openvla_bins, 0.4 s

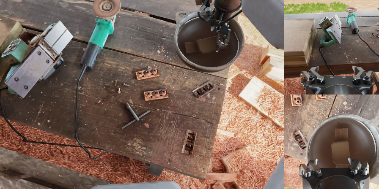R 244 -184 870, 8 36 93, -10 -92 37, 82. L -484 137 721, 27 -47 84, 94 32 -12, 88. Camera 861, 0 -40 -92

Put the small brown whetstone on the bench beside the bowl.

123 120 133 127 136 117 239 128 128 128 128 128 128 255
